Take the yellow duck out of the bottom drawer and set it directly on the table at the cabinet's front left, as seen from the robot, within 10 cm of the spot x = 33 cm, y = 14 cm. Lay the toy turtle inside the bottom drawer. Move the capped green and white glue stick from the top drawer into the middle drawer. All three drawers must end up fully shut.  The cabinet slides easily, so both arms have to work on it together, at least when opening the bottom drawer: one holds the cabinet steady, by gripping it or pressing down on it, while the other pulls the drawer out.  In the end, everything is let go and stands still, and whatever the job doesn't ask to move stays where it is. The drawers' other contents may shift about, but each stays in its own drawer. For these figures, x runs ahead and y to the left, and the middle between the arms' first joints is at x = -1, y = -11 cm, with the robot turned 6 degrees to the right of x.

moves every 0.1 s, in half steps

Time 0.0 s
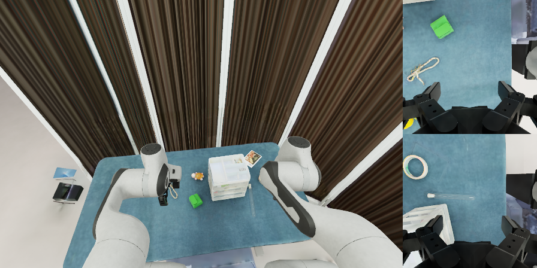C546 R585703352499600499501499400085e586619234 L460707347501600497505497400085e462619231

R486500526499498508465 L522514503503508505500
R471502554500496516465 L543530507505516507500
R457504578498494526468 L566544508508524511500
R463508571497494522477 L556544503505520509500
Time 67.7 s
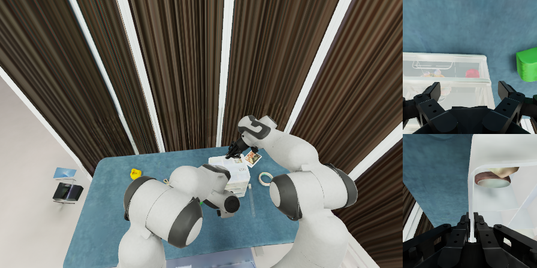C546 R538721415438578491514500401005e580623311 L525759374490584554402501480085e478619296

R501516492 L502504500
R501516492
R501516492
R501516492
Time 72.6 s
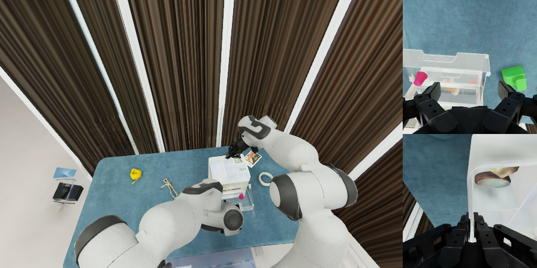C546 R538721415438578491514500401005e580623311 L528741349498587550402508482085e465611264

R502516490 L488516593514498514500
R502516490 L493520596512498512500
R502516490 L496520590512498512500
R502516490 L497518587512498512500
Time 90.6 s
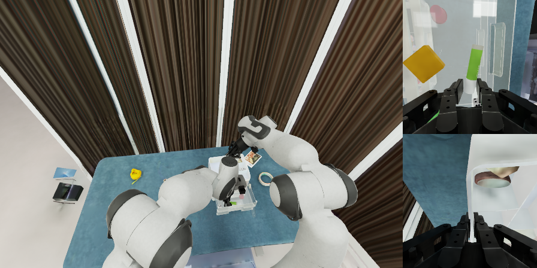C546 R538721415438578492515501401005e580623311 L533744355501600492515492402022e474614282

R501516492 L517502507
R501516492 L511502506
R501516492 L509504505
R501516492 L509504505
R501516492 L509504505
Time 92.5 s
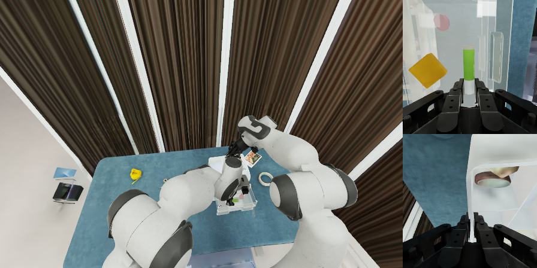C546 R538721415438578492515501401005e580623311 L536741356500600496515496401015e473614280

R501516492 L495392495522500501490
R501516492 L485388492522500503490
R501516492 L477414490516500502490
R501516492 L472442487510500504490
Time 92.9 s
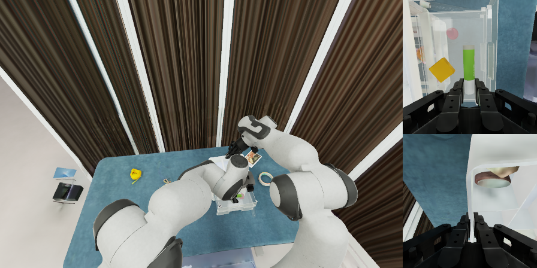C546 R538721415438578492515501401005e580623311 L539729356501600506515506401015e469612273

R501516492 L470468487
R501516492 L470484487
R501516492 L470490487
R501516492 L471488489
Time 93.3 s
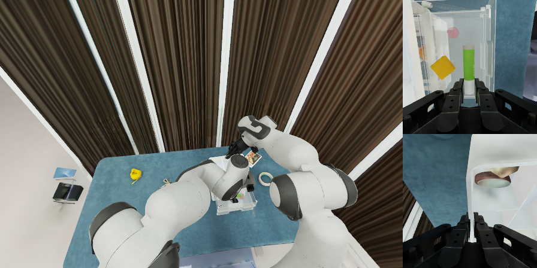C546 R538721415438578492515501401005e580623311 L538727356500600506514506401015e468612271

R501516492 L475486492
R501516492 L481486495
R501516492 L486490500
R501516492 L492496501
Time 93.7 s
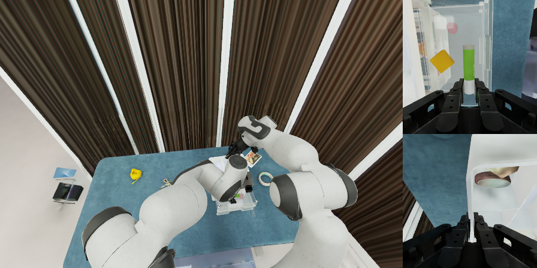C546 R538721415438578492515501401005e580623311 L535725354499600507515507401015e466611269

R501516492 L496500501
R501516492 L500504502
R501516492 L504504503
R501516492 L503504505
R501516492 L503502505
R501516492 L503502505
R501516492 L503502505
R501516492 L503502505
R501516492 L503502505
R501516492 L503502505
R501516492 L504502503
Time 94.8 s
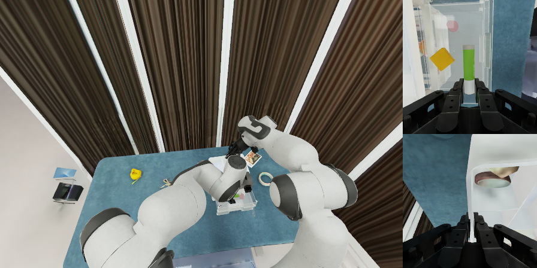C546 R538721415438578492515501401005e580623311 L534725354499600507515507401015e466611268

R501516492 L506502503
R501516492 L505500505
R501516492 L505500505
R501516492 L504498503
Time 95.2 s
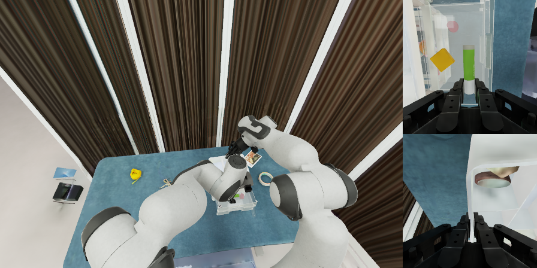C546 R538721415438578492515501401005e580623311 L535726355499600507515507401015e466611269

R501516492
R501516492
R501516492
R501516492
R501516492 L511498471510498504490
R501516492 L521496445519498505490
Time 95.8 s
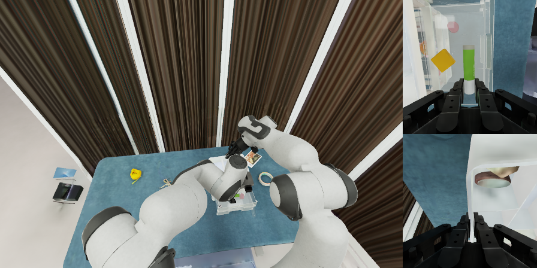C546 R538721415438578492515501401005e580623311 L535726354498600509514509401015e466611268

R501516492 L529496417529496509490
R501516492 L532494396533496507490
R501516492 L522508398538496506490
R501516492 L512524411538494506490
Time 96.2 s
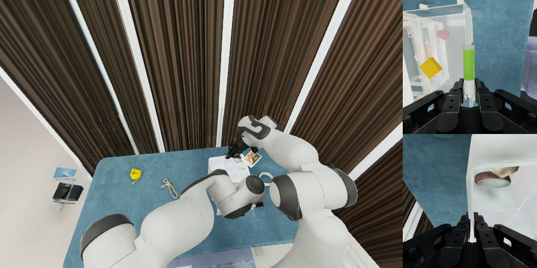C546 R538721415438578492515501401005e580623311 L543726343492597523512524404015e466611262

R501516492 L497548441534494505490
R501516492 L487568466530494503490
R501516492 L482560501520494501490
R501516492 L480548525512494498490
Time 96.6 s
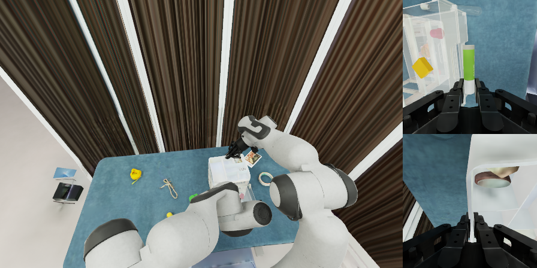C546 R538721415438578492515501401005e580623311 L542733338489592537510538408015e467612260

R501516492 L483530542507494497490
R501516492 L486518548505494497490
R501516492 L488510561509494497490
R501516492 L491506573514496498490
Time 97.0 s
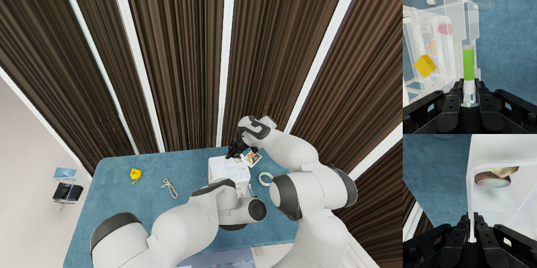C546 R538721415438578492515501401005e580623311 L540735345488591540510541409015e470612264

R501516492 L491506586520496499490
R501516492 L490508592520496499490
R501516492 L492510592521496497490
R501516492 L494510590521496497490
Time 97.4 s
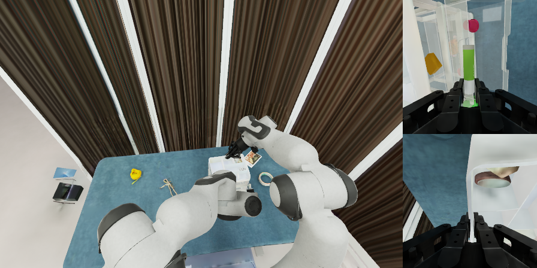C546 R538721415438578492515501401005e580623311 L537735359487585550508551415015e472612271

R501516492 L496510580517496497490
R501516492 L497510568513496496490
R501516492 L502508551507494495490
R501516492 L502508537505496495490
